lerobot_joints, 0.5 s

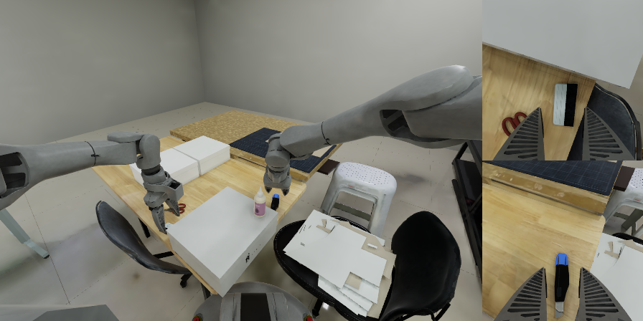R joints 11 -18 -128 -75 158 -2 -49, 444 -116 77, 49 -12 -87, -25 -97 -1, 61. L joints 12 55 89 -79 5 3 -73, 305 319 50, 2 -3 -100, -93 36 -3, 75. Base. Camera -233 26 628, 87 2 -50, 1 -100 -2
{"right_j1.pos": 10.8, "right_j2.pos": -18.2, "right_j3.pos": -127.9, "right_j4.pos": -74.7, "right_j5.pos": 158.1, "right_j6.pos": -2.0, "right_j7.pos": -48.7, "right_grip.pos": 51, "left_j1.pos": 11.8, "left_j2.pos": 55.3, "left_j3.pos": 88.9, "left_j4.pos": -78.6, "left_j5.pos": 5.4, "left_j6.pos": 2.7, "left_j7.pos": -73.2, "left_grip.pos": 63, "forward.pos": 0.0, "left.pos": 0.0, "turn_left.pos": 0.0}

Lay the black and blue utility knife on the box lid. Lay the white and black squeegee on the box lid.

{"right_j1.pos": 8.6, "right_j2.pos": -17.1, "right_j3.pos": -128.2, "right_j4.pos": -72.3, "right_j5.pos": 157.5, "right_j6.pos": -1.7, "right_j7.pos": -47.4, "right_grip.pos": 52, "left_j1.pos": 7.2, "left_j2.pos": 53.0, "left_j3.pos": 96.3, "left_j4.pos": -75.7, "left_j5.pos": 3.7, "left_j6.pos": -0.9, "left_j7.pos": -71.8, "left_grip.pos": 63, "forward.pos": -0.3, "left.pos": 0.2, "turn_left.pos": 0.0}
